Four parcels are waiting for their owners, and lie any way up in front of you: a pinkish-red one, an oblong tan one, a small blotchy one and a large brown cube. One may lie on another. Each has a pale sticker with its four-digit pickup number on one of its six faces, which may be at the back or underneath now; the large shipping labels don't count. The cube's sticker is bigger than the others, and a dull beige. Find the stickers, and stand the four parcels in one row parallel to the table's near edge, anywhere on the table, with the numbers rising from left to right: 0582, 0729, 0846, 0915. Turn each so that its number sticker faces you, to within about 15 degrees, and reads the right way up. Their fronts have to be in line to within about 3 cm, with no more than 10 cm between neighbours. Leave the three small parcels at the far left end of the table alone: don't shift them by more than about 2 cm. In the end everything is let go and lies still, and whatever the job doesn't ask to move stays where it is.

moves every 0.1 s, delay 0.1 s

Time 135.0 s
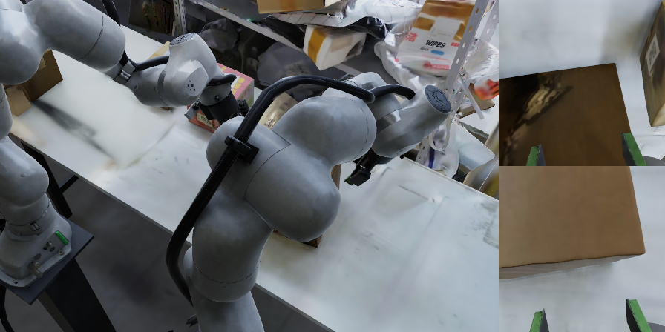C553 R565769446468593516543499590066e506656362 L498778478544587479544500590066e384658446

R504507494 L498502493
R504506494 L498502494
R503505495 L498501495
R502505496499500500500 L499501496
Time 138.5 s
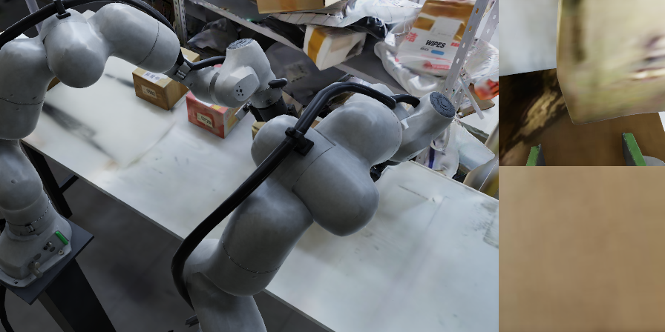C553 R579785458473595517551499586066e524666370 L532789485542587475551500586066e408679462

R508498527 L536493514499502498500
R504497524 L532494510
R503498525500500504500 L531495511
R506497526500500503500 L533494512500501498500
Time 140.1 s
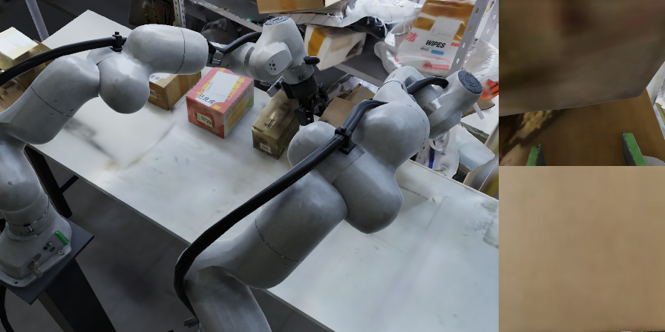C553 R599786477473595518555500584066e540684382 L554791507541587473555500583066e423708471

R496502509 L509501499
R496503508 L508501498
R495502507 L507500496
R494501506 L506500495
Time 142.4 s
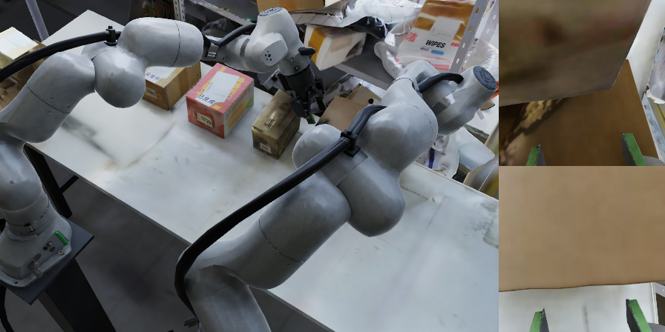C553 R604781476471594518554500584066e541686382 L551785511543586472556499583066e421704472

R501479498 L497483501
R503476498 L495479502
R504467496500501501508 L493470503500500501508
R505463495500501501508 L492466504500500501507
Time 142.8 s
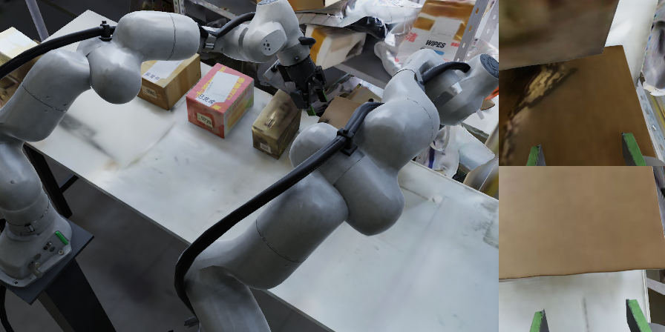C553 R605771476472594519554500584067e540684381 L551776511543586472556499583067e419700472

R506458494500500501520 L491461505500500501519
R507455494500500501513 L491459505500500501513
R507457495500500501512 L491461505500500501512
R506461495 L492465505
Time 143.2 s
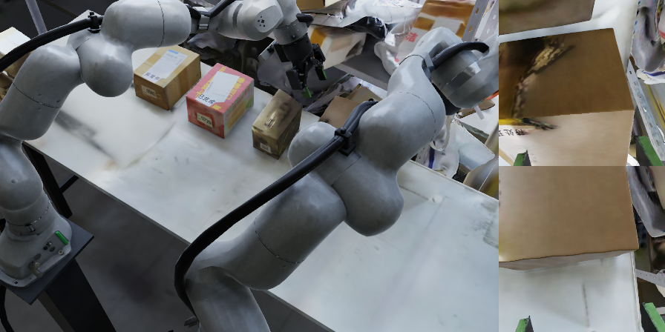C553 R608754474471594519555500584087e539682380 L547759513543586472555500583086e416694471

R505469496 L494472504
R505473497 L495476503
R503486498 L497488502
R501496499 L498497501
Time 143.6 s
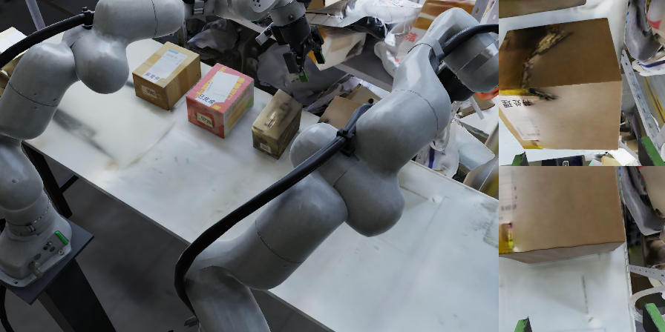C553 R610742472471594519555500584088e540683380 L545747514542586472556500583087e414692471

R500502500 L499503500
L500502500
hold
hold
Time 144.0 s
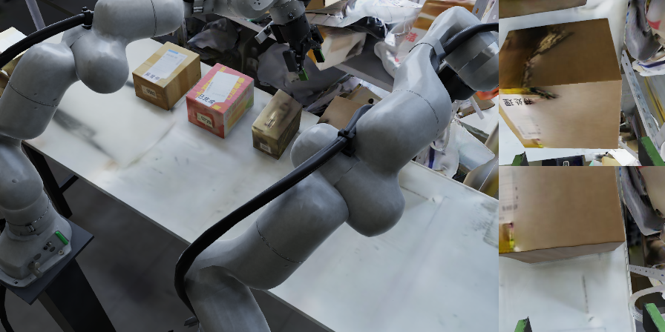C553 R610742472471594519554500584088e540684381 L545746515542586472556500583087e414692471

hold
hold
hold
hold
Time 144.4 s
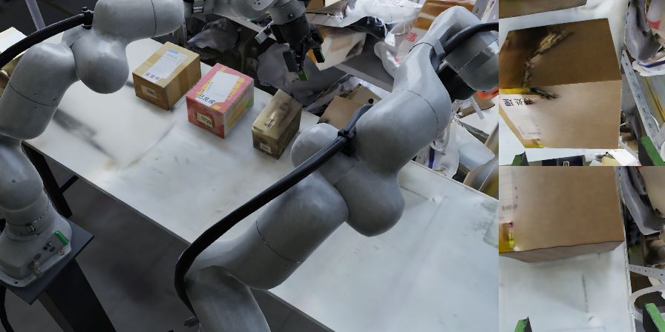C553 R610742472471594519554500584088e540684381 L545747515542586472556500583087e414692471

hold
hold
hold
hold
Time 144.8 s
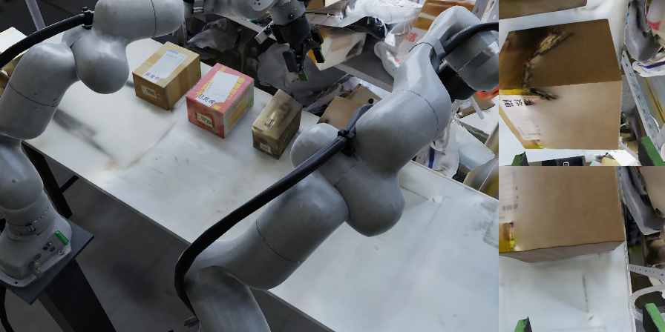C553 R610742472471594519554500584088e540684381 L545747515542586472555500583087e414692471

hold
hold
hold
hold
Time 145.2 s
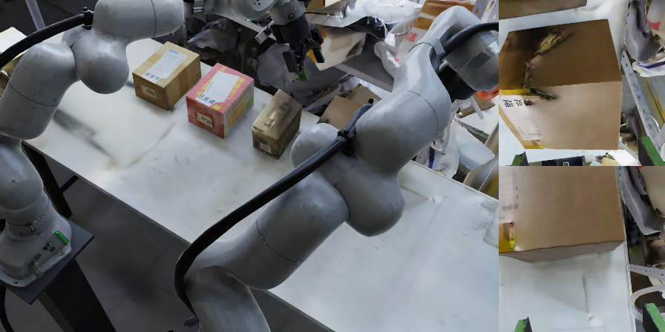C553 R610742472471594519554500584088e540684381 L545747515542586472555500583087e414692471

done
